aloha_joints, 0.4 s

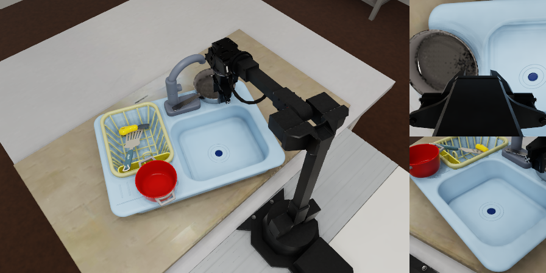R joints -13 8 6 -4 68 101, 329 -89 127, 10 -6 -99, -92 38 -11, 31. Camera -57 286 736, 43 -36 -83, -64 -77 0
[-0.226, 0.133, 0.113, -0.069, 1.194, 1.761, 0.55]

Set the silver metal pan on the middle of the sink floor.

[-0.234, 0.169, 0.148, -0.070, 1.127, 1.759, 0.54]
